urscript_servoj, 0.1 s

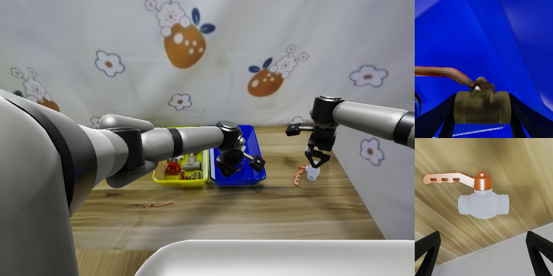R joints -47 42 -58 -83 -14 63 -69, 501 -313 97, -12 -17 -98, 84 -54 -1, 88. L joints -45 9 -72 -70 -30 26 -67, 496 -18 27, -2 1 -100, -88 47 2, 50. Torso joints 656. Base. Camera 65 59 638, 69 0 -72, 0 -100 0
servoj([-0.8139, 0.7389, -1.0166, -1.4555, -0.2515, 1.0918, -1.1978]) # right
rq_move(5) # right
servoj([-0.7809, 0.1597, -1.2607, -1.2303, -0.5206, 0.4617, -1.1676]) # left
rq_move(112) # left
set_torso([0.656])
set_base([0.000, 0.000, 0.0000])

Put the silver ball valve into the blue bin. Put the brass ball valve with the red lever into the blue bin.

rq_move(2) # right
servoj([-0.7761, 0.1504, -1.2544, -1.2196, -0.5270, 0.4568, -1.1622]) # left
rq_move(227) # left
set_base([0.000, 0.000, -0.0004])
